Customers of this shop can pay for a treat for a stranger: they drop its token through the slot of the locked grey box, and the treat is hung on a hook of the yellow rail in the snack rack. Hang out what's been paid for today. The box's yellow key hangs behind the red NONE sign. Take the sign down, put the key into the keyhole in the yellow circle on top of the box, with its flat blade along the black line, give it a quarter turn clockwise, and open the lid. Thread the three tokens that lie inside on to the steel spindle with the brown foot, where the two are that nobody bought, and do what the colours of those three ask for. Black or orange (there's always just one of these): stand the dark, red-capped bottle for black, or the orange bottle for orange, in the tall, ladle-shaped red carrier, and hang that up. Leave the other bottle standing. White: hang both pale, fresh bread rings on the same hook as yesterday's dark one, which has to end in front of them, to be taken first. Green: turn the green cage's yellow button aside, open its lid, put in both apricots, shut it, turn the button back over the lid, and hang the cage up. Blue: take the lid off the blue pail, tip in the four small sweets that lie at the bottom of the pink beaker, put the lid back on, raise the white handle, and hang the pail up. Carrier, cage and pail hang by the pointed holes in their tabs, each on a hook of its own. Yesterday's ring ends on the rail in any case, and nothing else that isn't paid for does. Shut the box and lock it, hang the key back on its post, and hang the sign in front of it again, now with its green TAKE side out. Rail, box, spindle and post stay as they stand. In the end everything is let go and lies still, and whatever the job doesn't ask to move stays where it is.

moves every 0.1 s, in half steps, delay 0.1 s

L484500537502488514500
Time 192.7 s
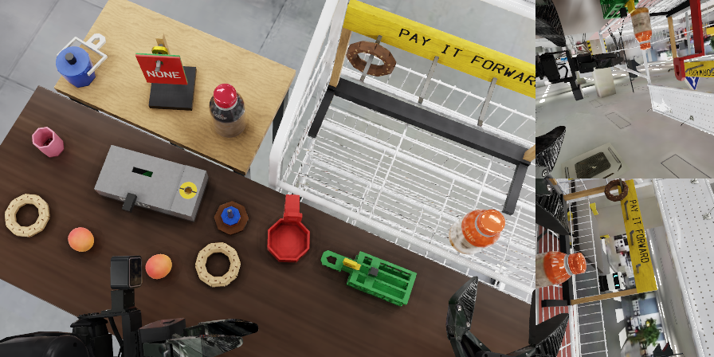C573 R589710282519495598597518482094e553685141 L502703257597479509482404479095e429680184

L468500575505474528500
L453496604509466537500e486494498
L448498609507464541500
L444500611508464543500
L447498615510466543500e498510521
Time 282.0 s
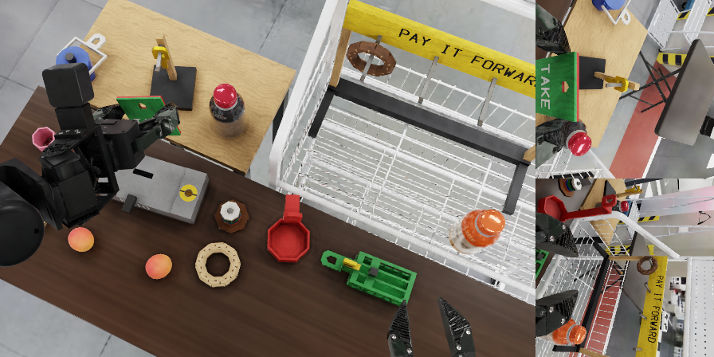C573 R553692268497533594600497505045e611656142 L455712347518567573598482493071e385621255

R535474500480512503500 L505522576514496524490
R514476508 L507518562511498518490
L506506535506498509490
L504496513e506518499
L501494504e499508494
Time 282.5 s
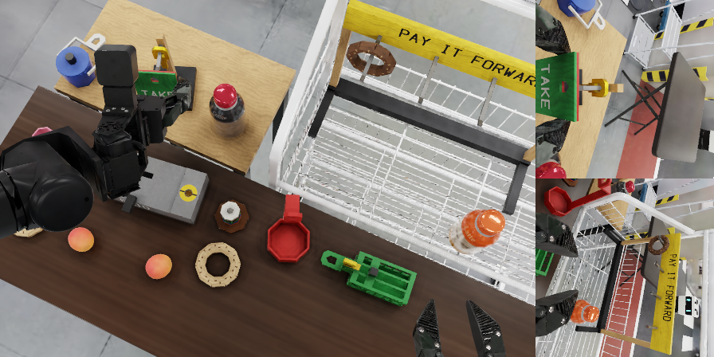C573 R560689268503545589600500497045e615653146 L456718361504562578600500494071e391639261

hold
hold
hold
hold
hold
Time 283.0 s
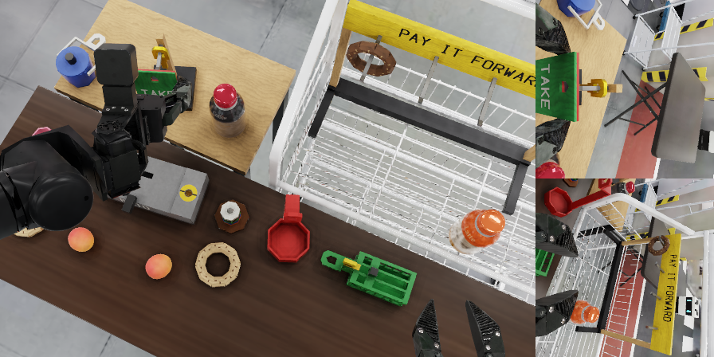C573 R559688268503545589600500497045e615653146 L455718362504562578600500495071e391640260

hold
hold
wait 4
L503502506
L504504510502500502490
L502500512
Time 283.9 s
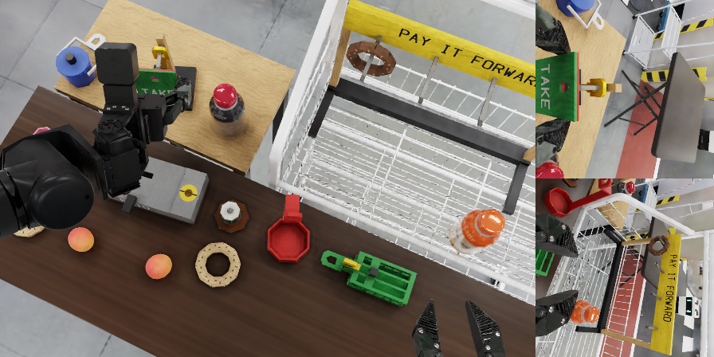C573 R559688268503545589600500497045e615653146 L456718362504562578600500494071e392641260

L500502512
L500504514
L502502510
L502500510502500500490
L500502514504500499490
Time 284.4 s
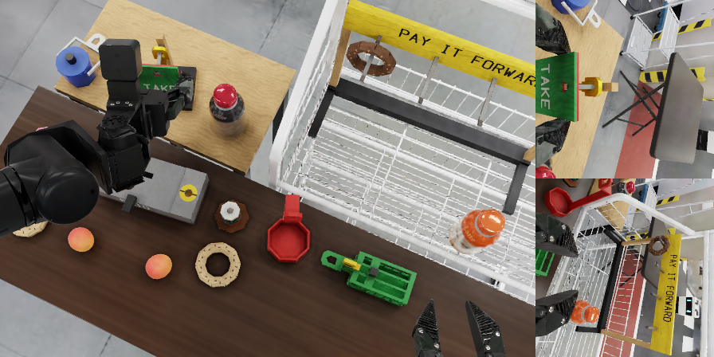C573 R559688268503545589600500497045e615653146 L456719365504561579600501495071e393643261

L502502510
L500502510506500499490
L500500514510500500490
L499506508506500501490
L501506506504500499490
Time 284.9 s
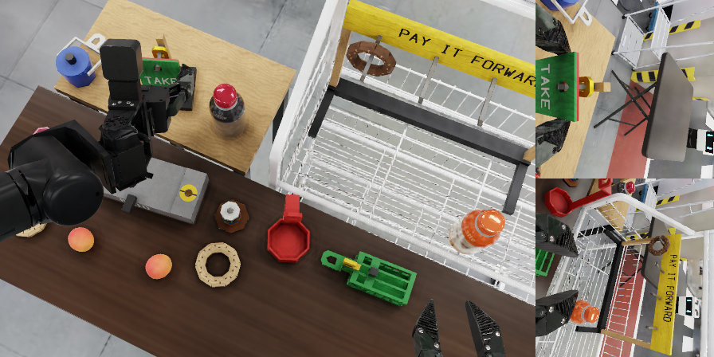C573 R559688268503545589600500497045e615653146 L456719368504557582600501494071e394645261

L500502512
L499504508504500499490
L501500506
hold
hold
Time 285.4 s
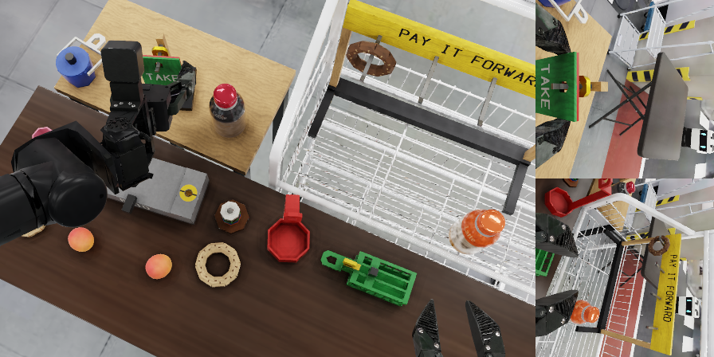C573 R559688268503545589600500497045e615653146 L456719370505554584600500494071e395647261

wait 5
L499500508504500499490
L499502516510500500490
L500504510508500501514
L500506498502500500514
L500502498500500500512
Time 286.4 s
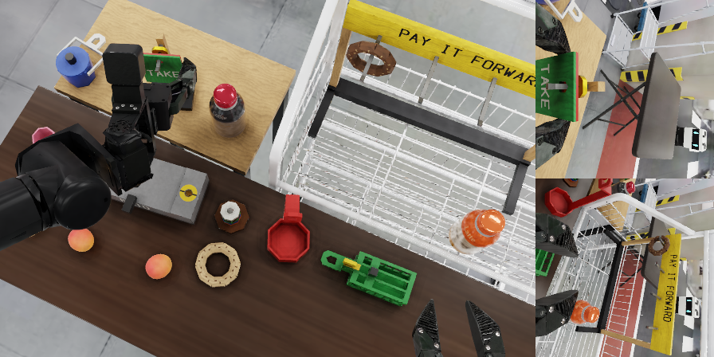C573 R559688268503545589600500497045e615653146 L456720372505550587600500494078e396649261

L498500498500500500506
L500500500
hold
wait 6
L497490484
L496480466
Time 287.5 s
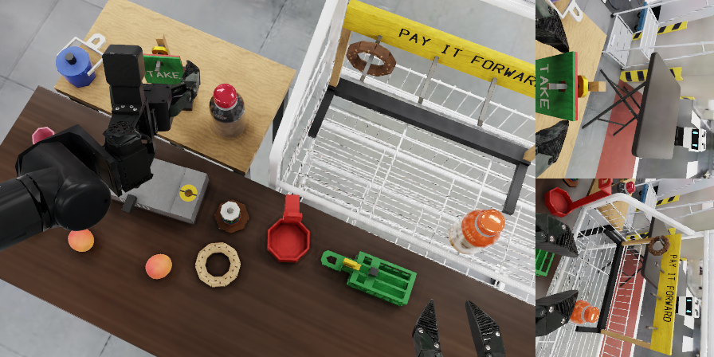C573 R559688268503545589600500497045e615653146 L457719371505550587600500494084e395648261

L497478458
L499480458
L513488449510498498500
L526498439522496496500
L555528409524502496500
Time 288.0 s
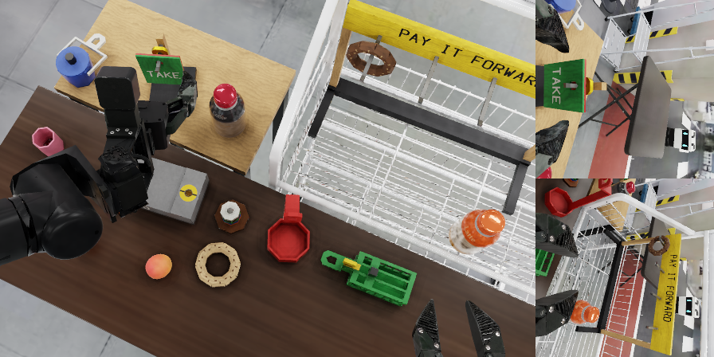C573 R559688268503545589600500497045e615653146 L457713362504543590600500496084e392646258

L569538396526508496500
L569540407520512497500
L555538421512512500500e519556460
L551540456506514501500e519546470
L549550479502516502500
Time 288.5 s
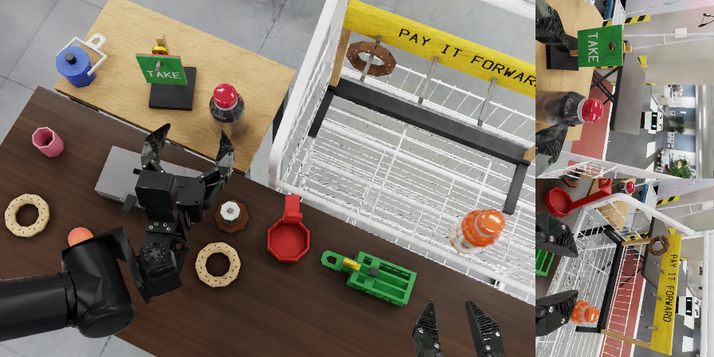C573 R559688268503545589600500497045e615653146 L475721340515525596599499485084e398662250

L537540512500514502500
L529532527496514503500
L513512526498508500500
L502500512
hold
